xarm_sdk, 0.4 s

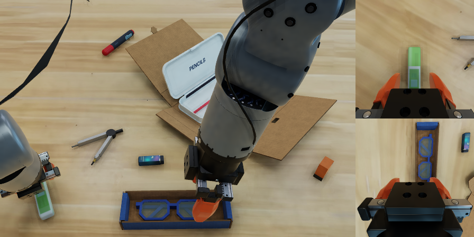R 176 3 112, -1 21 -98, 100 4 0, 55. L 238 286 42, 41 23 -88, 50 -87 0, 46. Camera -62 19 521, 69 4 -72, 4 -100 -1
right.set_servo_cartesian([175.7, 3.1, 112.1, -179.8, -12.0, 92.5])
right.set_gripper_position(512)
left.set_servo_cartesian([238.0, 286.3, 42.0, 179.8, -28.1, 30.1])
left.set_gripper_position(432)

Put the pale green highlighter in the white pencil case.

right.set_servo_cartesian([175.8, 3.0, 112.0, -179.7, -12.0, 92.5])
right.set_gripper_position(524)
left.set_servo_cartesian([237.7, 287.2, 20.7, 180.3, -28.0, 29.9])
left.set_gripper_position(426)
